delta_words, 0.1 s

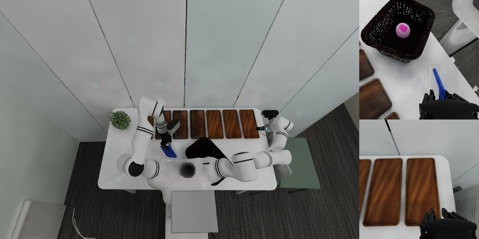R 551 1222 553, -2 94 35, 100 1 2, 17. L -92 1155 403, 17 89 -42, -53 -27 -80, 20. Camera 1305, -1 89 46, 100 2 0

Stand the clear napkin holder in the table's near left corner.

R open 1 L left 31 up 8 near 6 tipaway 0 close 20
